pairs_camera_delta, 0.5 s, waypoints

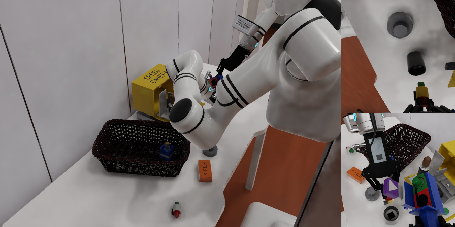R 186 -127 1113, -57 79 20, -55 -56 63, 28. L 158 -31 1055, 40 27 88, -78 -40 47, 12. Camera 731, 0 -81 -58

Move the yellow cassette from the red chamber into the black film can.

R: position x=+0 y=+0 z=+0 rotation rx=+0.0 ry=+0.0 rz=-0.1 grip=-28 | L: position x=+5 y=+11 z=+20 rotation rx=+0.2 ry=-2.7 rz=-4.6 grip=-12
